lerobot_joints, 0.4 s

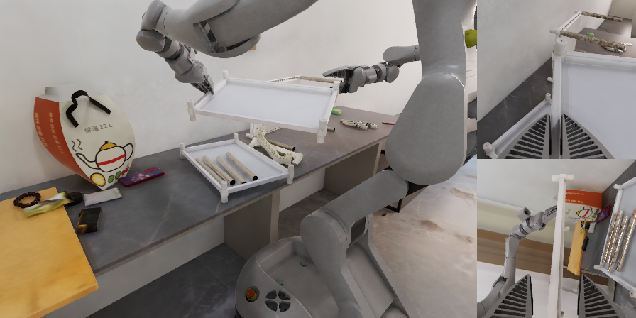R joints -91 -56 10 -91 76 -64 66, 344 -176 347, 23 97 -9, 19 -14 -97, 65. L joints 45 53 20 -88 -27 30 -63, 594 183 330, 34 -74 -59, -89 -46 6, 14. Camera -281 782 503, 70 -59 -39, -65 -76 0
{"right_j1.pos": -91.1, "right_j2.pos": -56.4, "right_j3.pos": 9.5, "right_j4.pos": -91.4, "right_j5.pos": 76.0, "right_j6.pos": -63.7, "right_j7.pos": 66.3, "right_grip.pos": 54, "left_j1.pos": 45.0, "left_j2.pos": 53.1, "left_j3.pos": 20.1, "left_j4.pos": -88.1, "left_j5.pos": -26.5, "left_j6.pos": 30.0, "left_j7.pos": -63.4, "left_grip.pos": 12}

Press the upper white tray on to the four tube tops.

{"right_j1.pos": -92.3, "right_j2.pos": -49.8, "right_j3.pos": 10.2, "right_j4.pos": -96.6, "right_j5.pos": 80.8, "right_j6.pos": -64.4, "right_j7.pos": 55.3, "right_grip.pos": 54, "left_j1.pos": 45.0, "left_j2.pos": 53.2, "left_j3.pos": 20.2, "left_j4.pos": -88.2, "left_j5.pos": -26.7, "left_j6.pos": 30.0, "left_j7.pos": -63.3, "left_grip.pos": 0}
